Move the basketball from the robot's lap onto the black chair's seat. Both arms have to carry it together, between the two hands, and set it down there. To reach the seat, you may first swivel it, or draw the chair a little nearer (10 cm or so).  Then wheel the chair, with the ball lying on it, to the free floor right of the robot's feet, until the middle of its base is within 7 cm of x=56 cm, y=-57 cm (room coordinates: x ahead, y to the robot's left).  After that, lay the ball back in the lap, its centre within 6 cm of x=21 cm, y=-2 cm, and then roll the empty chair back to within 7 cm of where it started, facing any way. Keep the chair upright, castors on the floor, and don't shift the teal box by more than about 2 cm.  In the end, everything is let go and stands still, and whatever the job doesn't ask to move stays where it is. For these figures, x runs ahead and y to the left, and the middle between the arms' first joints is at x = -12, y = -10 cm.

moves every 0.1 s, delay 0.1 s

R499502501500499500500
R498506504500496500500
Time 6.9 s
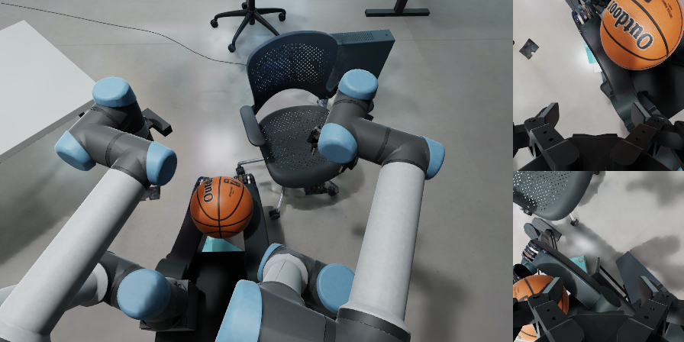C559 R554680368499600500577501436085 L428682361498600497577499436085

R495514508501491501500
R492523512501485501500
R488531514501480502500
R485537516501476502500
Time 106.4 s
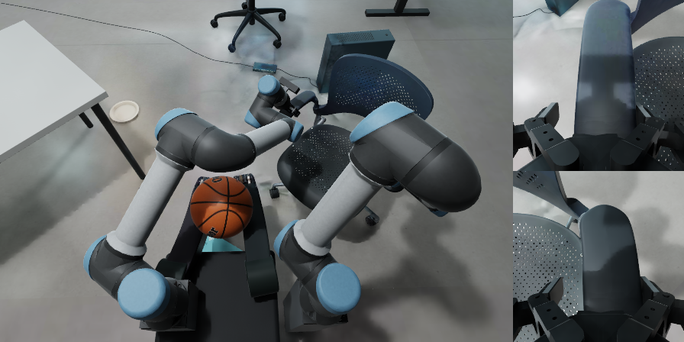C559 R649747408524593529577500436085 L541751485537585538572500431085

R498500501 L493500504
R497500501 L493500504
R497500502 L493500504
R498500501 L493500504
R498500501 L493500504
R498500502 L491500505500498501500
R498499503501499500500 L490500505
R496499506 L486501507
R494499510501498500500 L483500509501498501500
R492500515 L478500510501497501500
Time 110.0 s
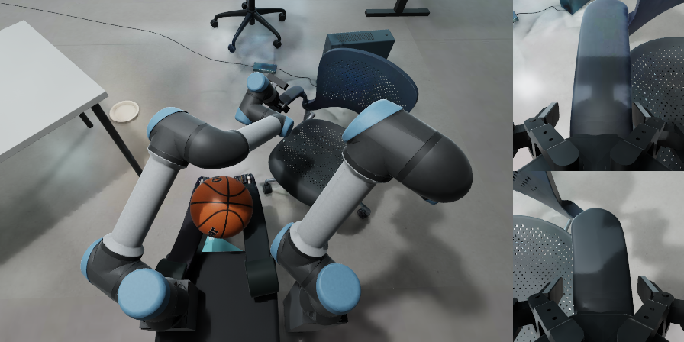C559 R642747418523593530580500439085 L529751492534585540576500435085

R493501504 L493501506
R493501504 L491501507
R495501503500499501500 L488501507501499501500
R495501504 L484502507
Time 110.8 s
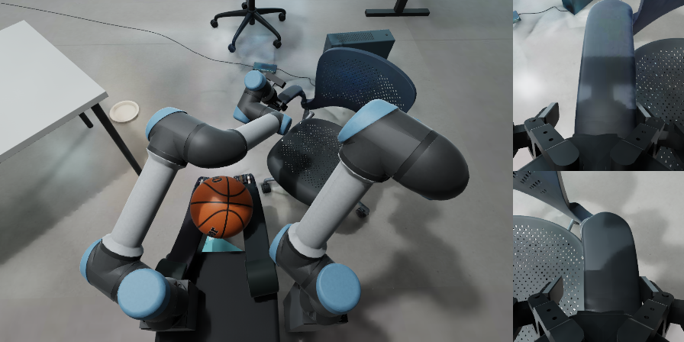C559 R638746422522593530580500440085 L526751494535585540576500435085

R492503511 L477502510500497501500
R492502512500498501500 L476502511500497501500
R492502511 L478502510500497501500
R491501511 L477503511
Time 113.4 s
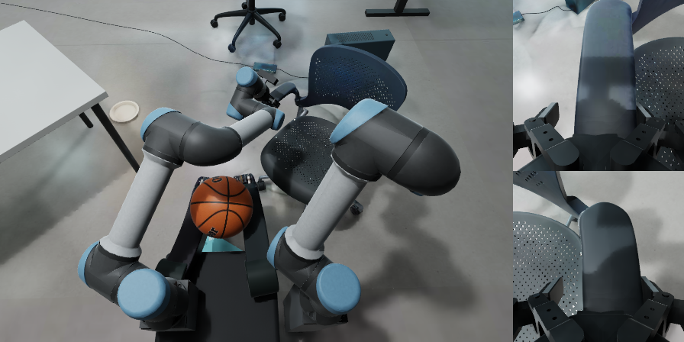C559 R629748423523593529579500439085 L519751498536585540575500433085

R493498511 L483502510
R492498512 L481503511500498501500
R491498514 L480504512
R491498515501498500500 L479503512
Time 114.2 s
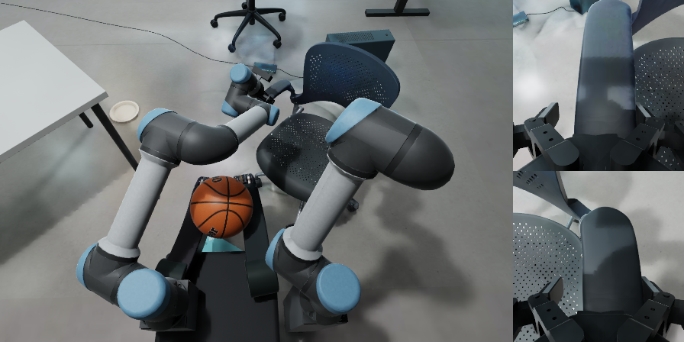C559 R624748430522593530580500440085 L513751503535584540575500434085

R490498515 L478504511499498501500
R490498515 L478504511
R490498514 L478504512
R489497515 L468505517500497501500
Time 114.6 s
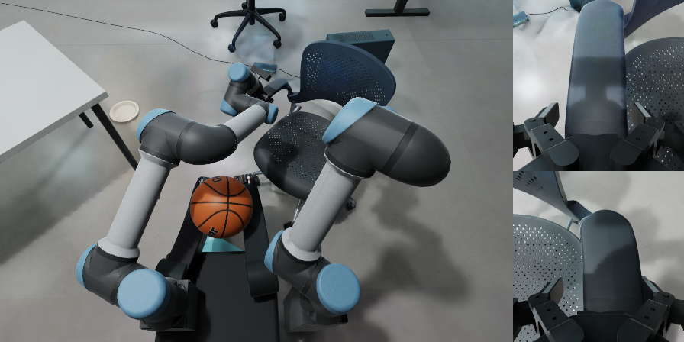C559 R621748434522593529580500439085 L509751505535585540575500434085

R500500500500500500500 L500500500500500500500
R500500500 L500500500
R499497503 L514499491
R500497502 L508498494
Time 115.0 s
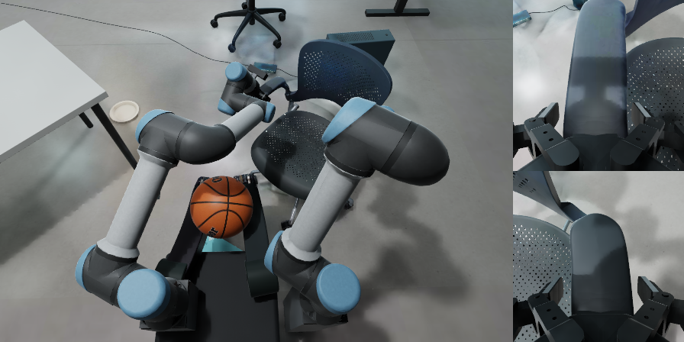C559 R621748434522593529579500439085 L511752504535585540575500434085

R502498499 L502498499
R501498501 L501497500
R501498501 L501497500
R501498501 L501497500
R497496497 L497495504
R493494494501501499500 L493494508500502500500
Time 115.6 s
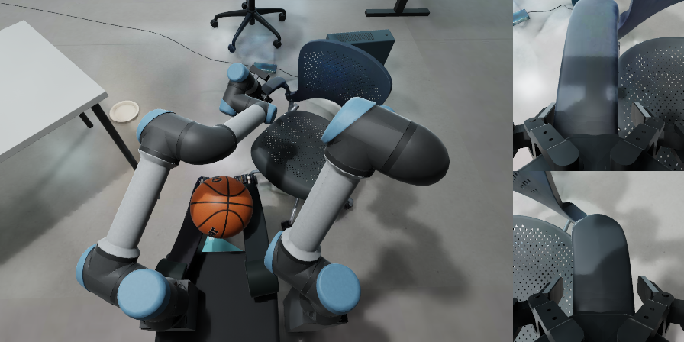C559 R621748434522593529580500439085 L511752504535585540575500434085

R491493492 L491495511
R492495498 L491499509
R493497503 L491502508
R494499506501500500500 L491503505500500501500
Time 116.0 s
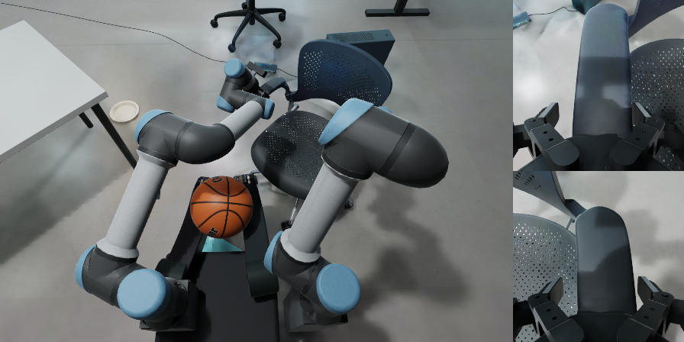C559 R618747432523593530579500439085 L508750508536585539574500433085

R496499504 L491504505501499501500
R497500505 L488504505
R495500506 L486503507
R492499509 L483504509
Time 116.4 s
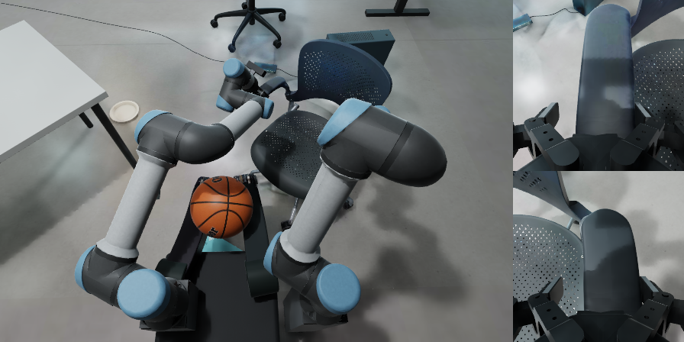C559 R617747434523593530579500438085 L507749509536584540574501432085

R490499511 L481505511
R489500513 L480506512
R490500514 L479506512
R490499514 L479506512
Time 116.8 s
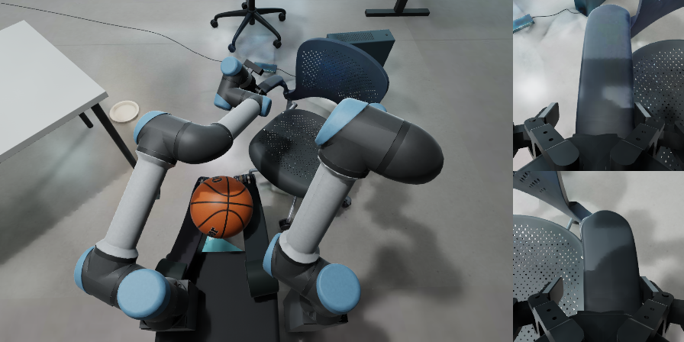C559 R614747437523593530579500438085 L504749511536584540574501432085

R489498514 L479507512
R489499514 L478508512
R489499514 L478508512
R490499514 L478508511
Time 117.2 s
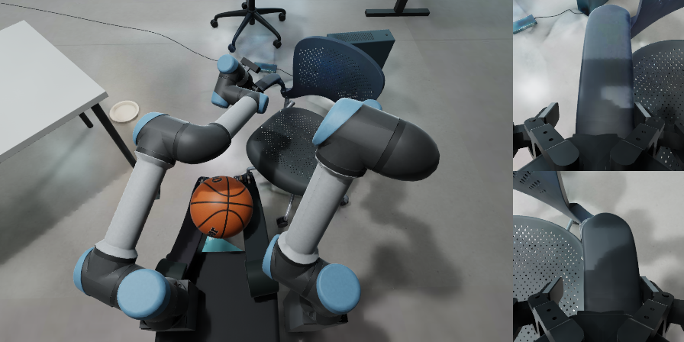C559 R611747440523593530579500438085 L501749515536584540574501432085

R489499513 L478508511
R489499514 L478508511
R489498514 L477508511
R489499514 L477508511500498500500
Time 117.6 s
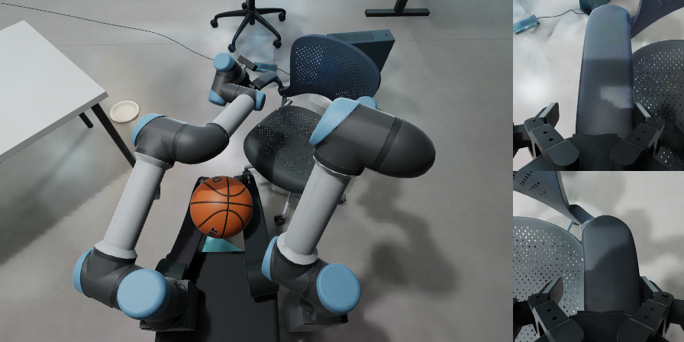C559 R608747444523593530579500438085 L497749518536584540574501432085

R489500514 L477509511501498499500
R489500514 L477509511503498497500
R489499514 L478509511504499496500
R488498514 L468513517506498495500
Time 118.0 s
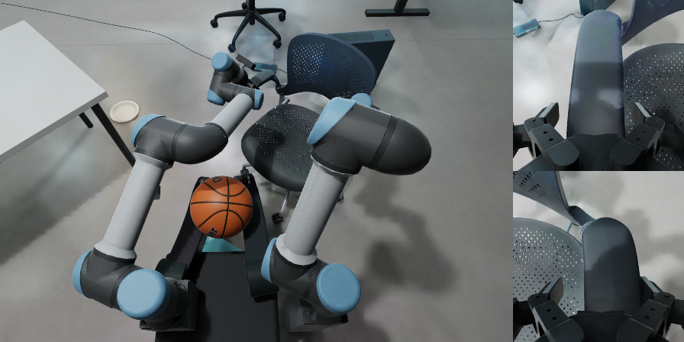C559 R605747448524593530579500438085 L494749520539581544574500433085

R500500500500500500500 L500500500500500500500
R500500500 L500500500500500500500
R498498503 L510498493497500503500
L503501496498500502500
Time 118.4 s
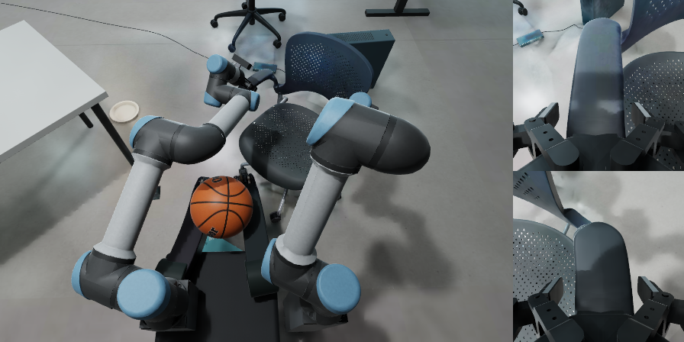C559 R605747448524593530578500438085 L496748520540580544573500432085

R501500498 L498501500
hold
hold
hold
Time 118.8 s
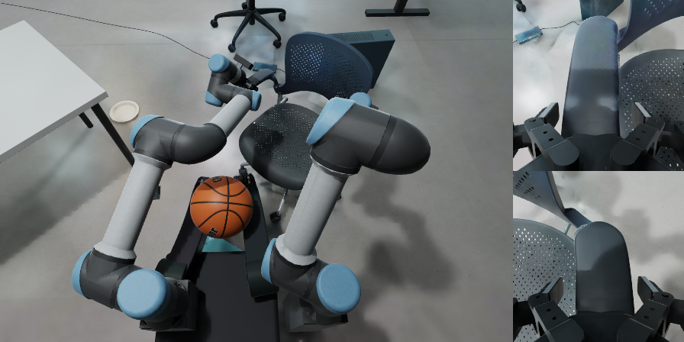C559 R605747447523593530579500438085 L496748520541580544573500432085

hold
R502499499 L498500502
R504499497 L496500504
R504498497 L497499503
R502498498
R501495499 L500498499
R501493499 L500494500
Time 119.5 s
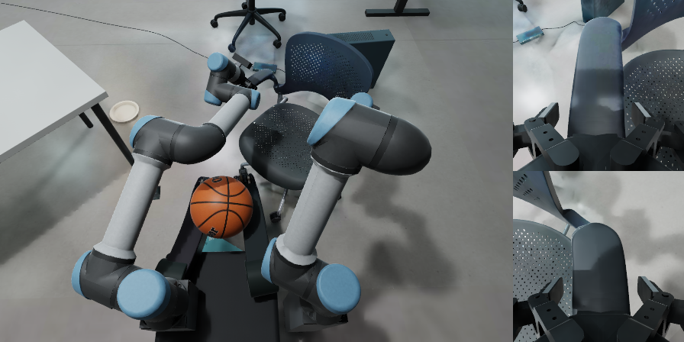C559 R606746447524592530579500438085 L495747521541580544573501432085

R501488499 L501489500
R501485500 L501485500
R501477500 L501477500
R501472500 L501470500
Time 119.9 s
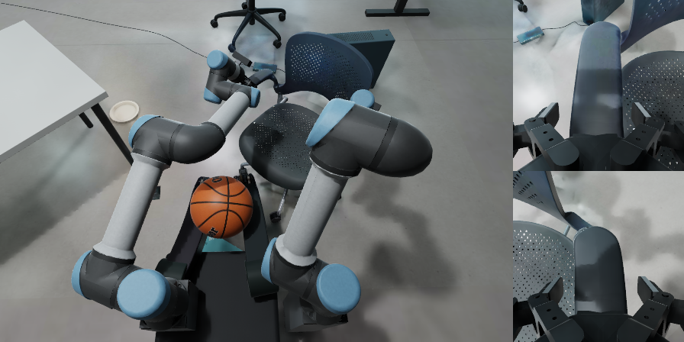C559 R606741447523593530579500438085 L495743521540580544573500432085

R497462495 L497460496
R493455491 L493452491
R485449483 L485447483
R480450477 L480447478
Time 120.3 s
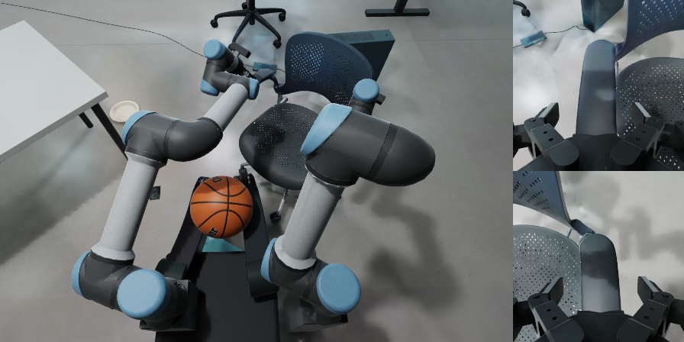C559 R604726444523592530579500438085 L492728518540580544573500432085

R475455472 L475452473
R473459470 L474456471
R482476480 L483473481
R492490491 L494487492
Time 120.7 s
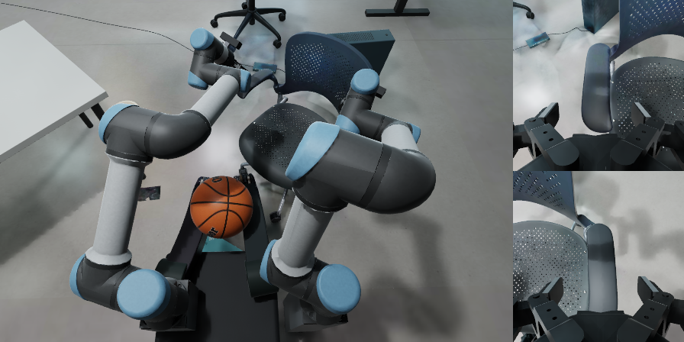C559 R595710434524592530579500438085 L483713508540580544573500432085

R500502499 L501498500
R500502499
R501501499
R501501499
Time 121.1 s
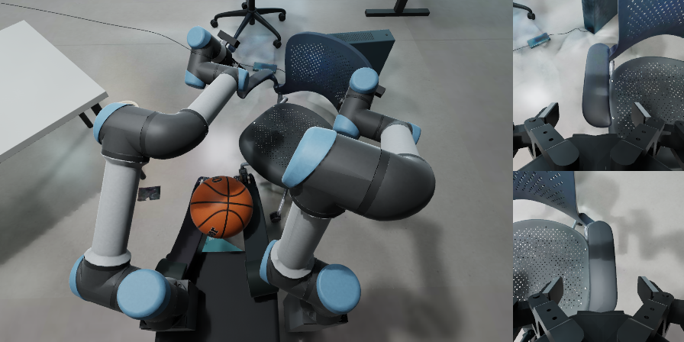C559 R595711434524592530579500438085 L483713508540580544573500432085

R500501499
hold
hold
hold
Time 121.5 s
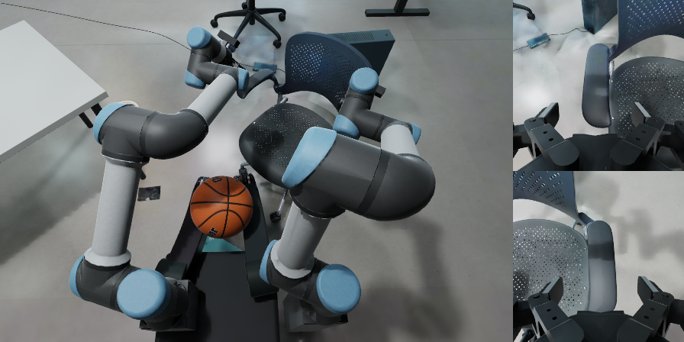C559 R595711434524592530579500438085 L483712508541580544573500432085

hold
hold
hold
hold
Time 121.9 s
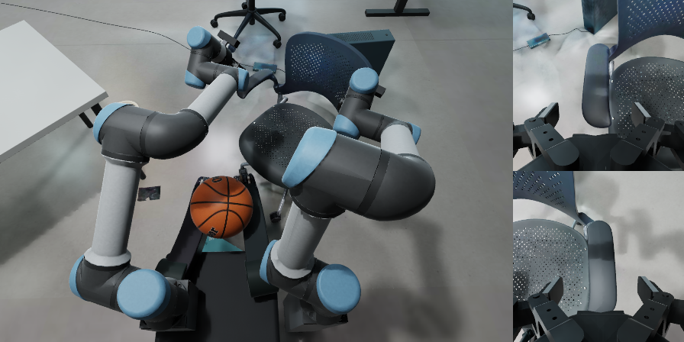C559 R595711434524592530579500438085 L483712508541580544573500432085

hold
hold
hold
hold
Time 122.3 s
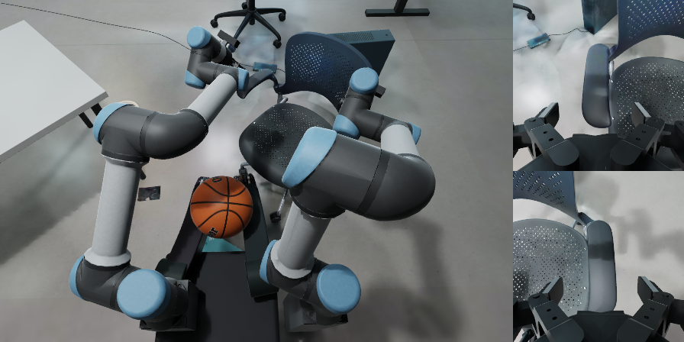C559 R595711434524592530579500438085 L483712508541580544573500432085

done
